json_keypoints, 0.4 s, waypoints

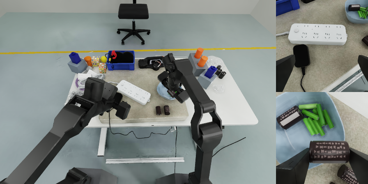R 444 -169 145, 22 -18 -96, -79 -61 -7, 48. L 324 111 231, 67 -35 -65, -47 -89 0, 85. Camera 9 11 733, 58 1 -81, 5 -100 2
{"right": {"points": [418.0, -147.3, 260.3, 471.0, -148.3, 147.5, 417.6, -189.6, 143.1]}, "left": {"points": [243.7, 153.1, 309.4, 299.8, 64.3, 231.0, 348.8, 157.6, 231.3]}}

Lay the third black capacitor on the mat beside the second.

{"right": {"points": [377.0, -169.0, 255.2, 411.0, -185.6, 137.2, 349.0, -194.3, 137.1]}, "left": {"points": [243.7, 153.1, 309.4, 299.7, 64.2, 231.0, 348.9, 157.7, 231.2]}}
